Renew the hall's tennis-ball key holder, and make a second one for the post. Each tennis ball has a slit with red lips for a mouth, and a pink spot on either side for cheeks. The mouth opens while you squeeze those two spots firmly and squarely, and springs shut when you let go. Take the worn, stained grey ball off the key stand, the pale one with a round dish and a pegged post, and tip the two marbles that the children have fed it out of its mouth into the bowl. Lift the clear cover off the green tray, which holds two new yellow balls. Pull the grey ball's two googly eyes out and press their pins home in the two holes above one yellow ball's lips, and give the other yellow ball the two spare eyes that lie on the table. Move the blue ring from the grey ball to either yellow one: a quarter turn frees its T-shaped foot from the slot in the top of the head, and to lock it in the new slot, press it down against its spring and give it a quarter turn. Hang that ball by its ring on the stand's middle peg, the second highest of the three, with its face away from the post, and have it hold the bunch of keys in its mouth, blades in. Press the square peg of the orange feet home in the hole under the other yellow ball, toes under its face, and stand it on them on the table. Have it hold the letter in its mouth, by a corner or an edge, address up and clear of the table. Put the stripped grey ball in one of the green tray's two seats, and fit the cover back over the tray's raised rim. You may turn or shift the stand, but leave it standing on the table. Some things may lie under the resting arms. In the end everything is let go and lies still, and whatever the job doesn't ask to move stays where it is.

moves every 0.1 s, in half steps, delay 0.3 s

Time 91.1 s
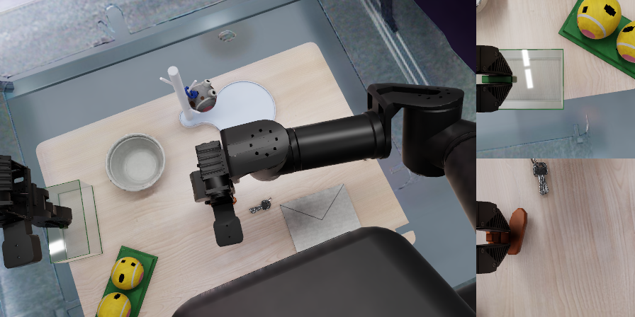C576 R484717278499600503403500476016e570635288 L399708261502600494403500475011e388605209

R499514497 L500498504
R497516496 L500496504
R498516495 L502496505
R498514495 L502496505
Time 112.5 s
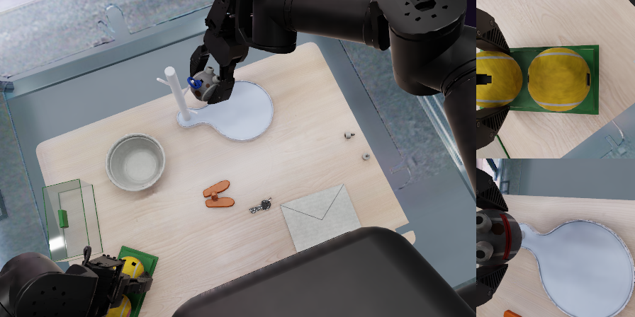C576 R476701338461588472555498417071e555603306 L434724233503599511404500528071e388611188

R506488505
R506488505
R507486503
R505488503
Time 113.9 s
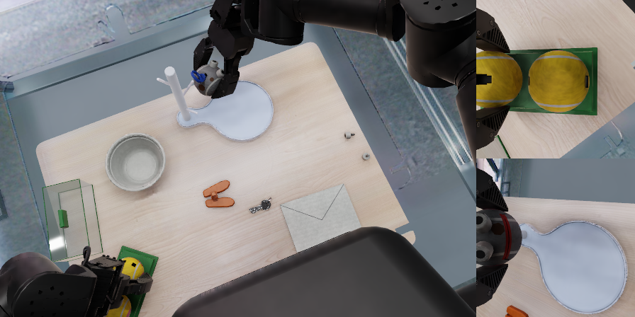C576 R478697339461588472555498417071e559600308 L434721232503599510404500528071e388611188

R531498510 L552484549510528489472
R523500508 L535488534508520493473
R524500509 L535488534508520493477
R529498509 L545488541509526491485
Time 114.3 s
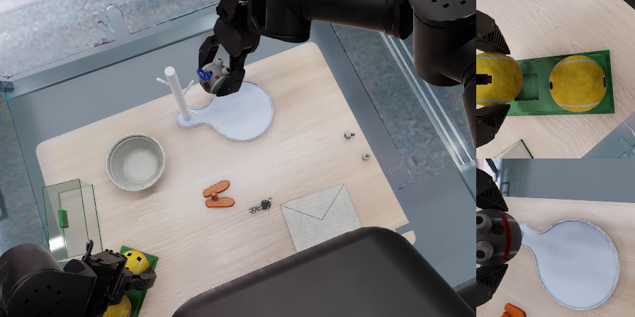C576 R482697340461588472555497417071e561599308 L440716238509599513408503539066e387610190

R528500511 L541488539508520493485
R524498509 L540488538508520493485
R527498508 L548488544511528492490
R526498510 L540490536508522493490e511516525
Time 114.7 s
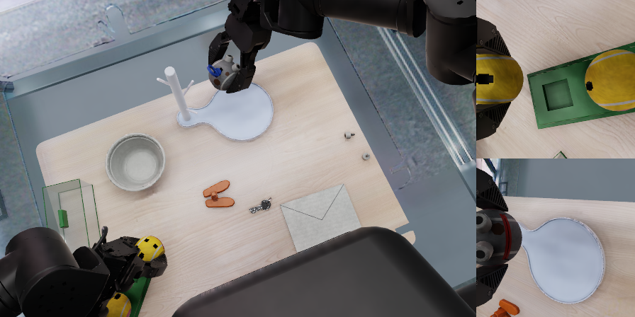C576 R487697342461588472555497416071e565599308 L448714245517597517416506553056e388612196

R523500508 L542492533505522494490e512518526
R523498508 L549492541508526493490
R523500508 L542490537508522493490
R522500510 L539492536507522494490
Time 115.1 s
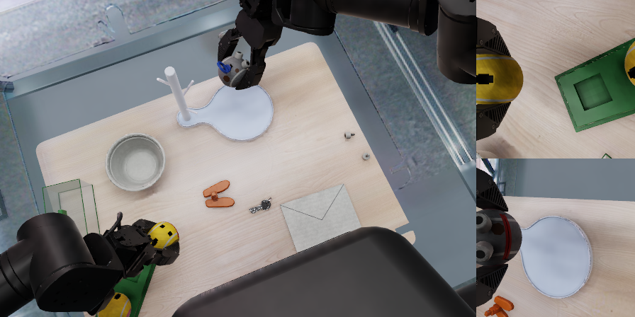C576 R492696344461588472555497416071e568598308 L457712253525595518426507567056e390614202

R521498507 L548494540507528494490
R519500507 L540494532506522496490
R519500507 L538496533506522496490
R519498507 L546498539507528494490
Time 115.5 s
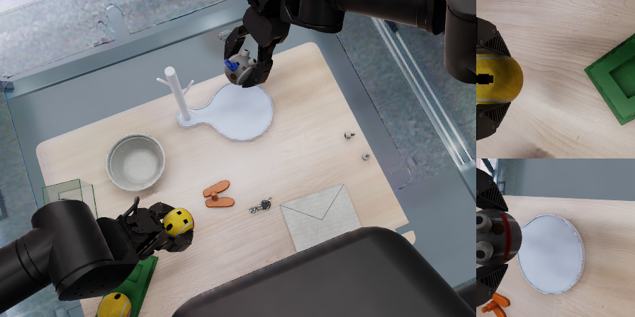C576 R496696346461588472555497417071e570598308 L466711261533592518440506579056e393616209

R516500508 L539496536507522494490
R513500506 L529498527504518495490
R512500503 L528500524504518497490
R514500504 L528498524504516497490
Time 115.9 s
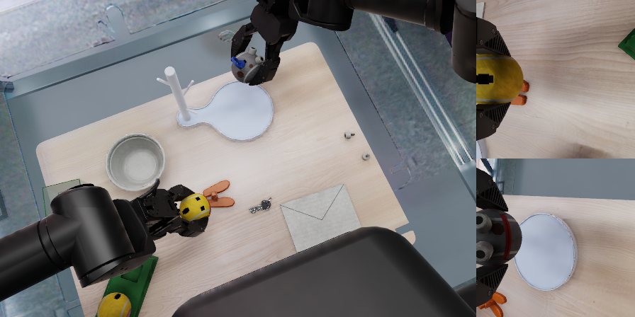C576 R500696347461588472555497417071e572598308 L475709269540590517455504589056e396616217

R510500502 L522498519504512497490
R505500503 L512500512503508499490
R505500503 L510502507502506501490
R504500502 L512500508501508498490
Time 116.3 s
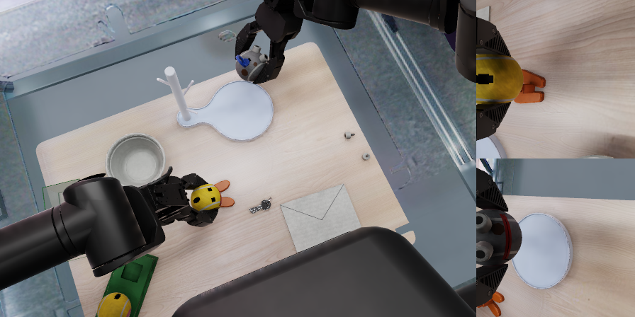C576 R502696348461588472555497417071e573598308 L481709274544589514466502594056e398615222

R505500503 L513500510501508498490
R506500501 L508500511503506499490
R506500501 L512500508503506499490
R504500502 L510500507501506498490
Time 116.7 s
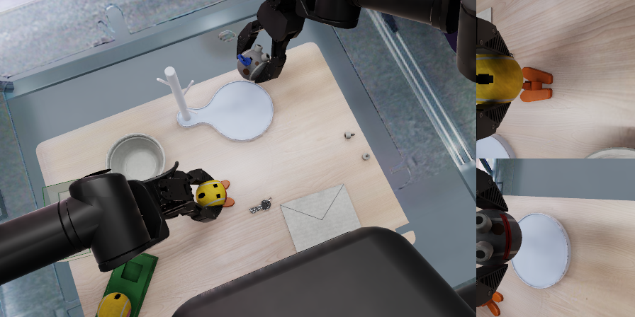C576 R503696348461588472555497417071e574598308 L483708276546588513471501596056e399615225

R502500501 L508500506
hold
hold
hold
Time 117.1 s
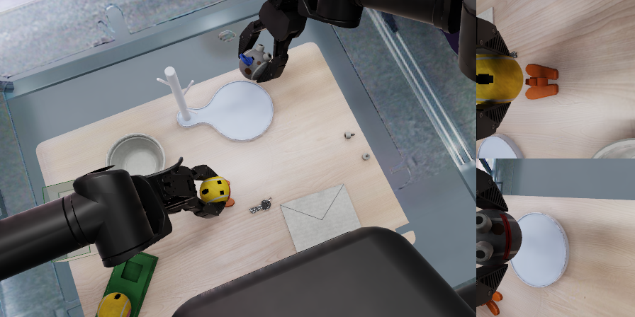C576 R504696348461588472555497417071e574598308 L485708278547587512475500597056e400615227

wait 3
L496506500
L492510503
L492508503
L494510499
L496512498
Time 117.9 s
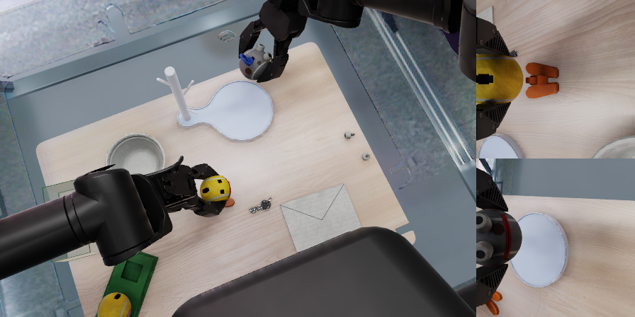C576 R504696348461588472555497417071e574598308 L485709279547587512475500597056e400615227

L497514496
L499514497
L501514498
L501516498
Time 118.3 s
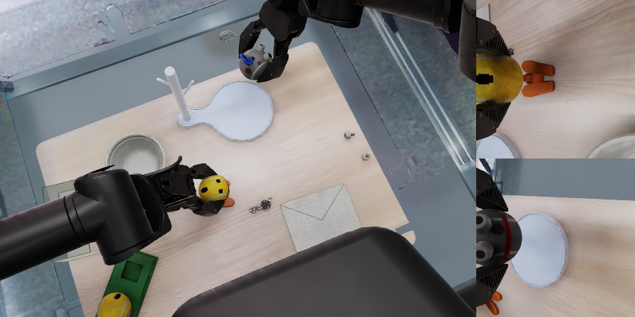C576 R504696348461588472555498417071e574598308 L485711279547587512475500597056e400615227

L499516497
L498516495
L497522492
L500500500500500500490
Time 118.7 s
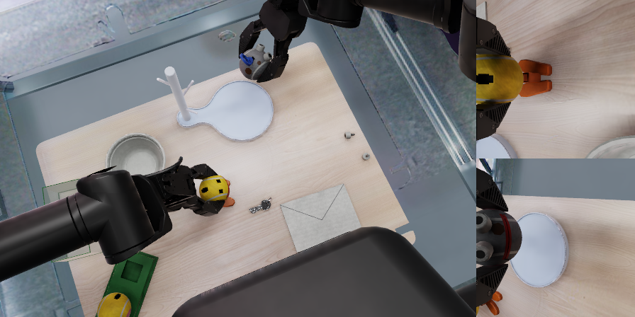C576 R504696348461588472555498417071e574598308 L485712280548587512475500597056e401616227

L500500500
hold
hold
hold
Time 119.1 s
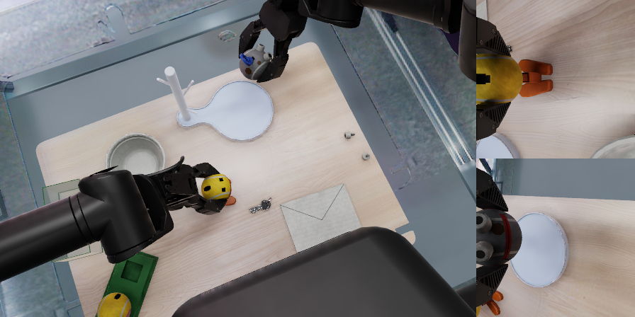C576 R504696348461588472555498417071e574598308 L486713280548587513476499597056e401616227

hold
L498486499
L498470499
L499462502
L496466503
L494486499
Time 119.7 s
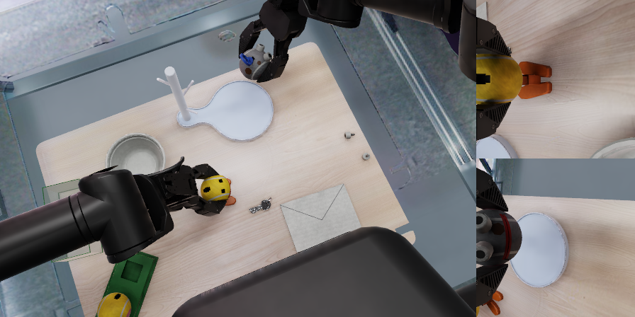C576 R504696348461588472555498417071e574598308 L486712280548587512476500597056e401616227

L494502499500498500490
L495510496
L498510495
L497504496
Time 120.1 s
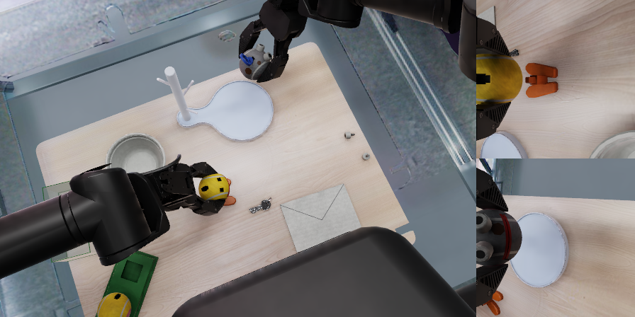C576 R504696348461588472555498417071e574598308 L485707279548587512475500597056e399614227

hold
hold
hold
hold
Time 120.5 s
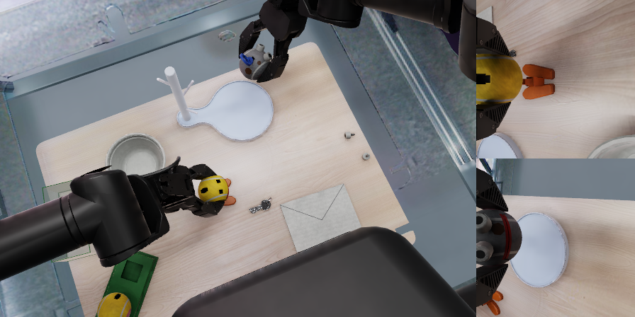C576 R504696348461588472555498417071e574598308 L485709279548587512475500597056e399614226

L503504504
L507508508503500495490
L509510509503500493490
L502514501
L498516499
L498510499
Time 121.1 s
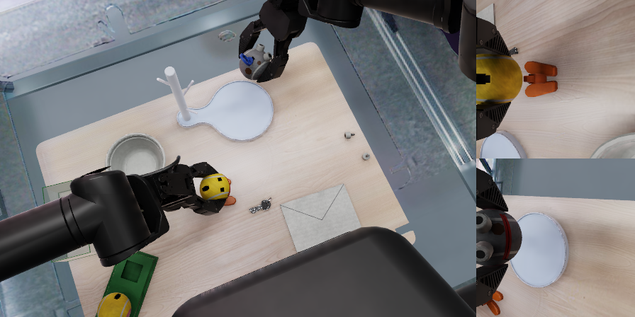C576 R504696348461588472555498417071e574598308 L486709280550586514475499597056e399615226

L501510498
L503512499
L503516499
L503516499
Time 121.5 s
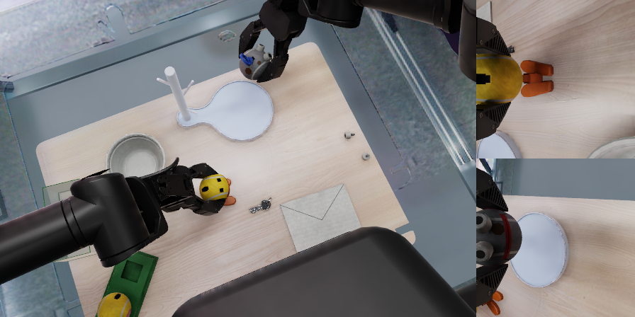C576 R504696348461588472555498417071e574598308 L485711280550585514475499597056e399616225

L503516499
L501516498
L501516498
L501518498
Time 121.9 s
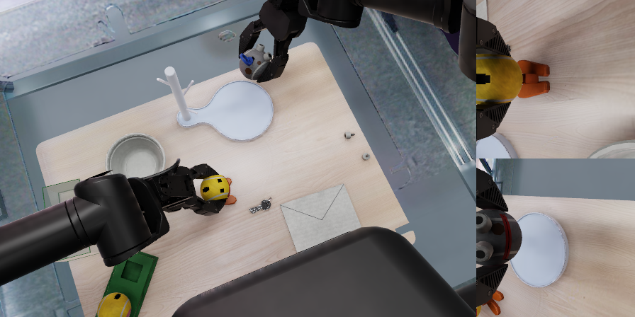C576 R504696348461588472555498417071e574598308 L485714280550585514475499597056e400617225

L501512498
L497510496
L496510494
L500500500500500500490
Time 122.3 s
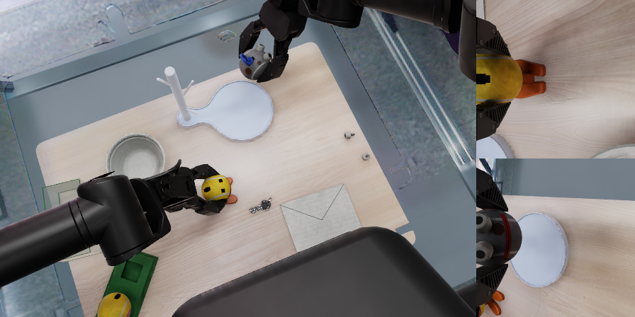C576 R504696348461588472555498417071e574598308 L486716281551585514475499597056e401618225

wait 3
L500502500500500500537
L500502500500500500537
L500500500500500500530
L500498500500500500512
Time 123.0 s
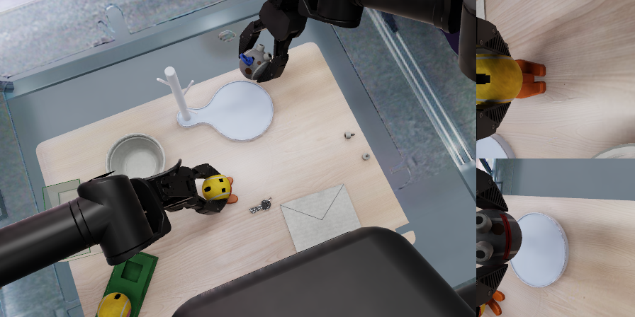C576 R504696348461588472555498417071e574598308 L486716281551585514475499597059e401618225

hold
hold
hold
hold
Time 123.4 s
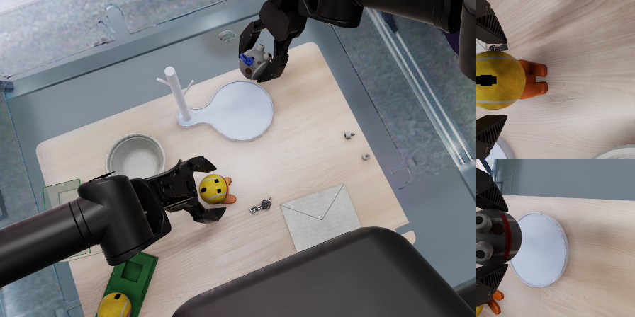C576 R504696348461588472555498417071e575598308 L486716281551585514475499597092e401618225

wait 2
R483500479498504504500
R467498458498508508500
R456494442497510512500 L492488498
R455492440495510511500 L484474497
R455492440495508511500 L481466498
R470492464497504507500 L489476499
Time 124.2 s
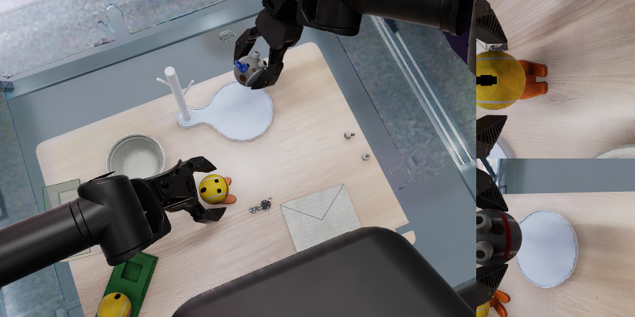C576 R500696343457586473552499414071e578597308 L486716280551585514475499597092e400618225

R470494464497506507500 L485474495
R462496454498510510500 L475464488
R453496434495508511500 L466456488497500501500
R471496458497506507500 L479470493
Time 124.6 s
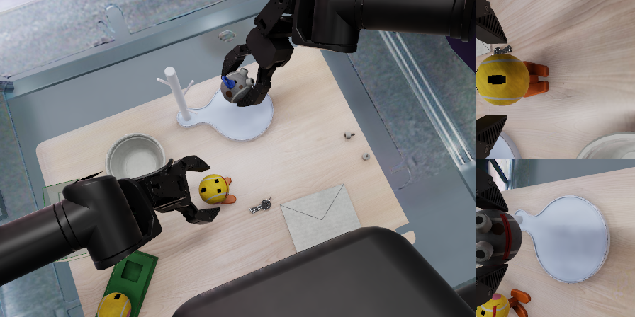C576 R492695334450582473547500412071e582596307 L483711280551585514475499597092e397614222

R467498462496506509500 L476476489
R458500458495510511500 L466476473496502500500
R447500442495510511500 L455474468495502502500
R466500460497506507500 L473482483
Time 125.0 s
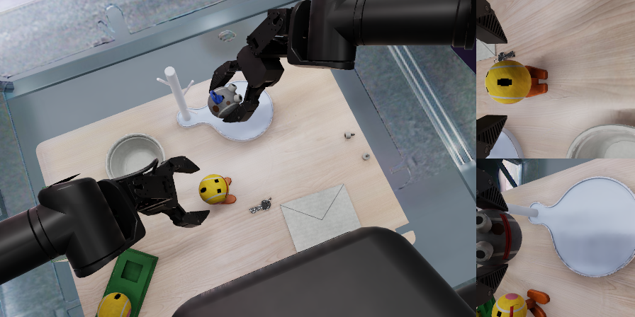C576 R485695324443578475541501409071e584597306 L477704277551585513475500597092e393609218

R461500464497506507500e495524496 L473482478496502500500
R446502464495510511500 L461478466494502499500
R436502448494510513500 L448474465495500502500
R459502465496506509500 L471484478
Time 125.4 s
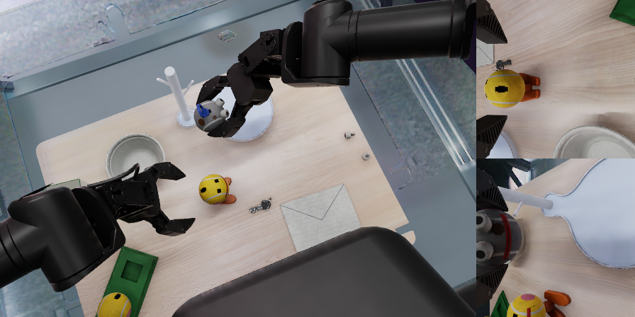C576 R477695317436574478535502406071e584600306 L470700272550586510476503597092e389605212

R456504471494506508500 L470484479496500500500
R441506475495510511500 L457480469493500501500
R429508463494510513500 L447474467493500501500
R455506474497506507500 L470482479
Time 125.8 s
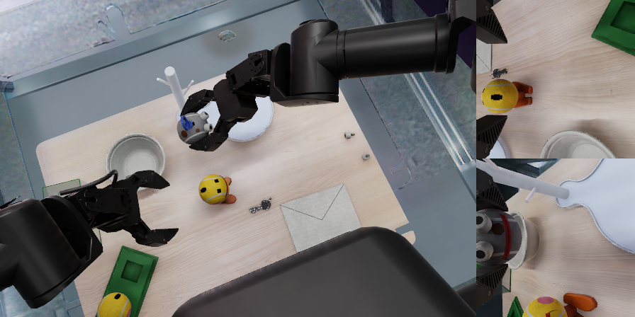C576 R467696310430569480529501404071e582605305 L462696266550586506476507597092e386600204

R455508479497508507500 L471486482497498501500
R439508485497512512500 L464482472496498500500
R427512473494510513500 L454478470494498499500
R453508483497506507500 L473486483
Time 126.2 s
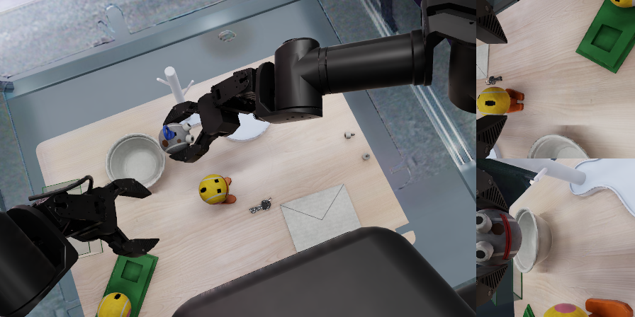C576 R457697305424563483522501402071e577611304 L453692261549587503476511596092e384597195

R451508486497508507500 L478490490
R437510488495512511500 L477488483497500501500
R425512476494512513500 L470488479496498500500
R454508485497506507500 L483492490
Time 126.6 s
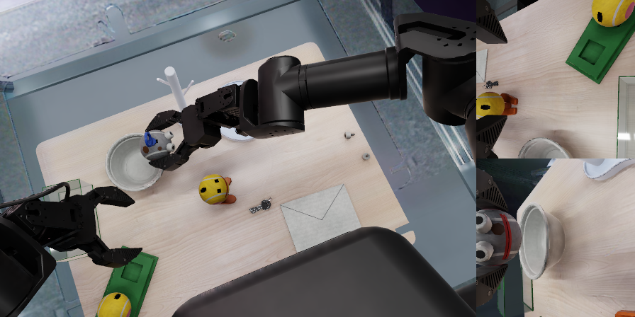C576 R446700302419558487515500401071e570617301 L446688256549587501475514596092e384594187

R459508488497506507500 L494498499
R452508493497508507500
R449508483497508507500
R461510489497506507500
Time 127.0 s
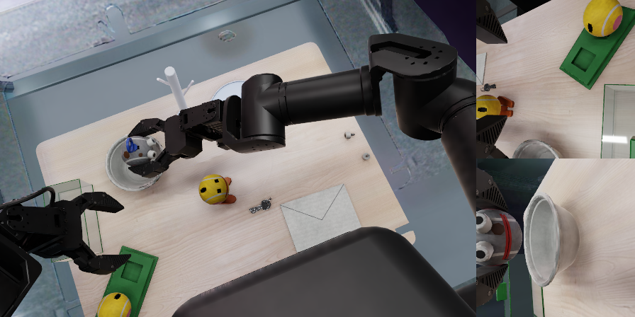C576 R435702300415552492509498400071e563623298 L442686253549587499474516595092e384593182

R472516494497504505500
R480520495
R483510494499502502500
R491508496
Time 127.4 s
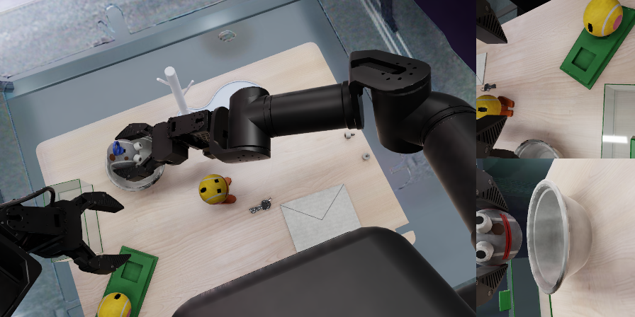C576 R426704298412548495504497400071e557627294 L442686253549587499474515595092e384593182

R496510498
R498514499
R497514496
R497514496
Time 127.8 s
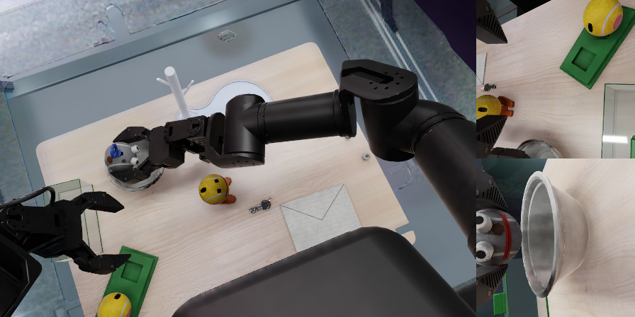C576 R424707298412547496503497400071e554629292 L442686253549587499474515595092e384593182

R497508496
R497502496498500499490
R497500496
R497500496
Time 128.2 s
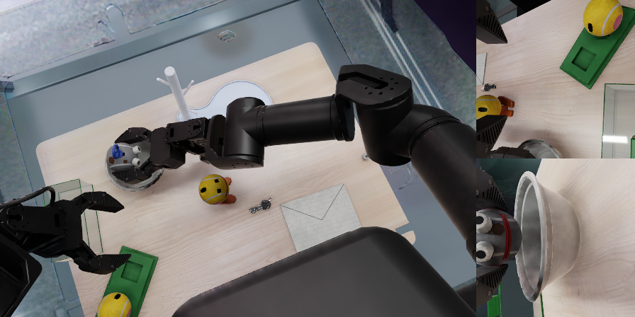C576 R424710298412547496502497400071e553631290 L442686253549587499474515595092e384593182

R497498496499498502472
R497498496499500502473
R497498496500500500476
R497498496500500500484
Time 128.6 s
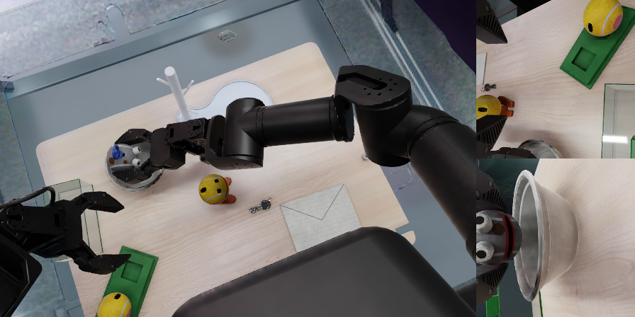C576 R424710298412547496502496400067e553631290 L442686253549587499474515595092e384593182

R498498499500500500484
R497498501500500500484
hold
hold
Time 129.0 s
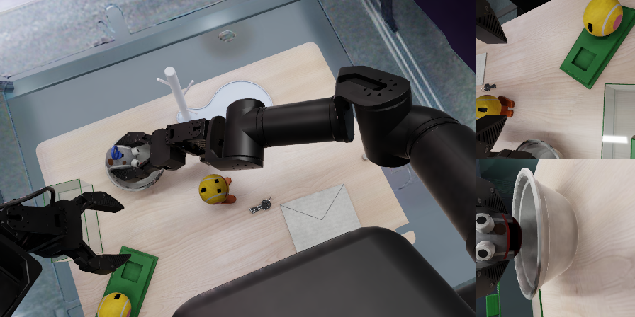C576 R424710297412547496502496400057e553631290 L442686253549587499474515595092e384593182

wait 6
R500478500
R500458500
R511460505494504499490
R522476506488508497490
R540490505482514492490
